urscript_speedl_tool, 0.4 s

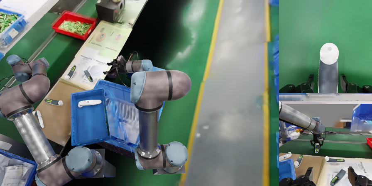R -224 890 683, -90 37 22, 24 0 97, 70. L -859 1171 741, 0 100 0, 25 0 97, 54. Camera 1181, 0 87 49, 100 0 0

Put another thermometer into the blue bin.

speedl(in_tool([0.001, 0.000, 0.000, 0.00, 0.00, 0.00]), a=5) # right
rq_move(50) # right
speedl(in_tool([0.000, 0.001, -0.023, 0.00, 0.00, 0.00]), a=5) # left
rq_move(97) # left
